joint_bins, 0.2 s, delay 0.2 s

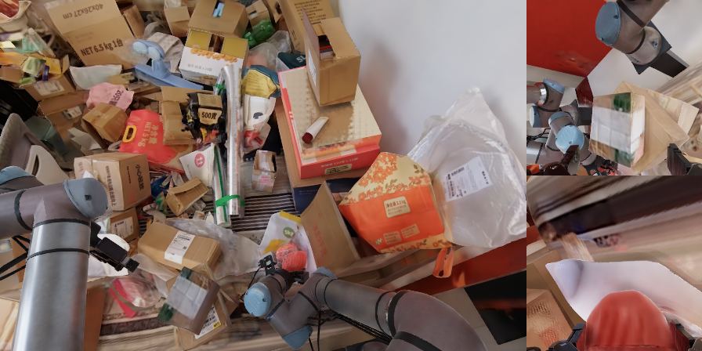R joints 122 -74 138 -155 -128 51, 352 -123 116, 35 -52 -78, 38 84 -39, 83. L joints 92 -86 81 -50 -119 45, 370 328 474, -48 -51 -71, 34 64 -69, 87. Camera 148 43 1115, 54 -12 -83, -22 -98 0

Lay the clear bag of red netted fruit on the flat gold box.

127 117 102 168 129 135 176 128 128 128 128 128 128 255
